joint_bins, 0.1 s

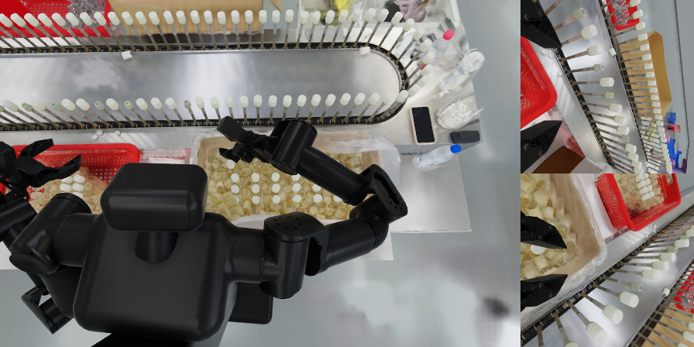R joints -35 -54 47 -139 -62 66 -2, 332 -37 358, 26 56 -79, 92 -40 2, 40. L joints 33 7 61 -139 2 41 -76, 259 443 412, 75 -30 -59, -38 -93 0, 103. Camera 30 -177 1322, 22 2 -98, 10 -100 0

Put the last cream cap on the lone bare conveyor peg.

141 129 132 130 129 118 110 101 128 128 128 128 128 128 128 255
